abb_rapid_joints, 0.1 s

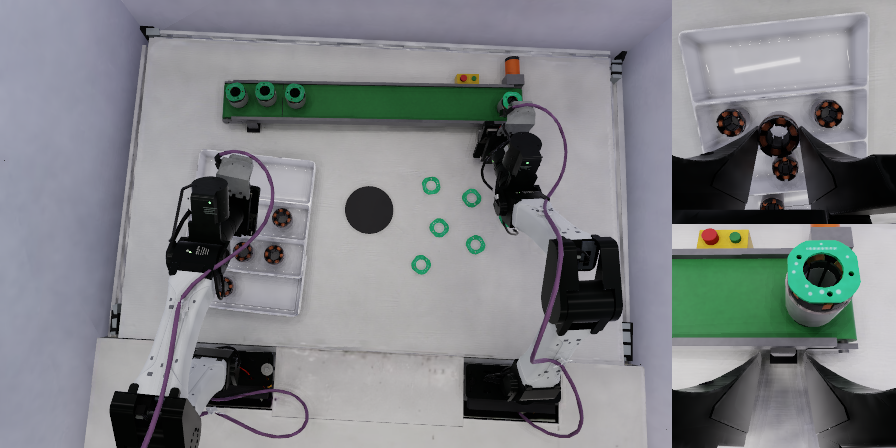R joints 6 126 67 31 3 2, 550 -258 19, 88 3 -47, 4 -100 0, 46. L joints -4 77 49 -23 4 5, 331 279 111, 63 -10 -77, -16 -99 0, 43. Camera 159 77 1064, 15 1 -99, 5 -100 0
T_ROB_R: MoveAbsJ [5.7,125.7,66.9,30.8,3.0,1.6], vmax, fine, tool0;
T_ROB_R: g_MoveTo 46.3;
T_ROB_L: MoveAbsJ [-3.5,77.1,49.4,-23.4,4.2,4.8], vmax, fine, tool0;
T_ROB_L: g_MoveTo 43.3;

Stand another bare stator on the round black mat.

T_ROB_R: MoveAbsJ [5.6,127.1,68.5,30.2,2.9,1.7], vmax, fine, tool0;
T_ROB_R: g_MoveTo 46.4;
T_ROB_L: g_MoveTo 0.0;
